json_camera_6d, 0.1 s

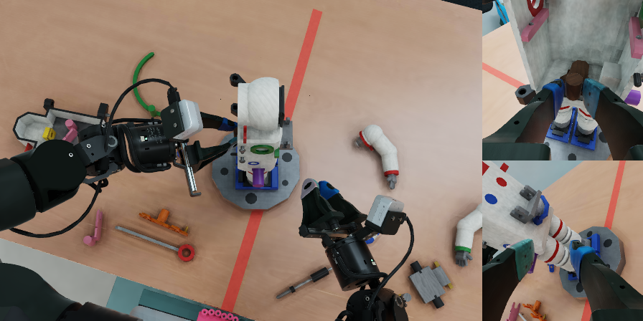R 112 40 776, -33 -83 46, 68 13 72, 30. L -12 -39 784, 94 -14 32, 24 93 -28, 15. Camera 912, 0 -31 -95
{"right": {"position": [0.112, 0.040, 0.776], "rotation": [0.654, -0.551, -0.518, 0.679, 0.127, 0.723], "gripper": 0.030}, "left": {"position": [-0.012, -0.039, 0.784], "rotation": [0.256, -0.343, -0.904, 0.240, 0.928, -0.285], "gripper": 0.015}}

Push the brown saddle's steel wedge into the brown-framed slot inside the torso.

{"right": {"position": [0.120, 0.064, 0.771], "rotation": [0.626, -0.551, -0.551, 0.723, 0.145, 0.675], "gripper": 0.031}, "left": {"position": [-0.026, -0.035, 0.779], "rotation": [0.260, -0.341, -0.903, 0.238, 0.929, -0.282], "gripper": 0.026}}
